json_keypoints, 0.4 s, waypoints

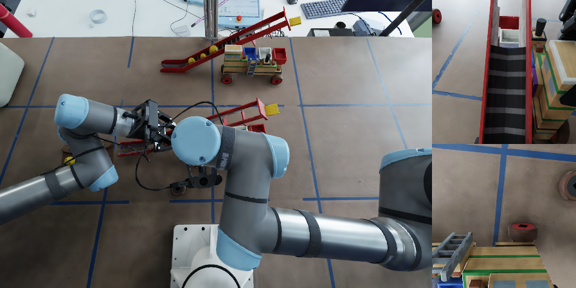R 358 29 141, 26 3 -97, -10 99 0, 64. L 417 111 109, 7 -69 -72, -100 -9 -1, 50. Camera 184 -5 699, 32 -2 -95, -3 -100 1
{"right": {"points": [327.6, 26.0, 257.1, 362.8, -12.6, 141.2, 354.1, 71.1, 141.2]}, "left": {"points": [408.3, 193.2, 195.3, 382.0, 107.3, 108.5, 451.6, 113.9, 109.0]}}

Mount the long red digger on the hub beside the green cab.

{"right": {"points": [327.3, 25.4, 256.7, 360.6, 7.5, 140.8, 356.4, 50.6, 141.0]}, "left": {"points": [402.9, 191.5, 196.8, 396.3, 108.1, 109.5, 425.6, 110.8, 109.7]}}
